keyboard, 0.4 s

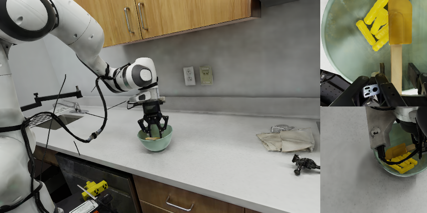R -85 388 735, -1 97 -26, 100 -1 -9, 40. Camera 467, -6 32 95, 99 17 0

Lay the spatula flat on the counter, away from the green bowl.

> r16 s3 i4 x39
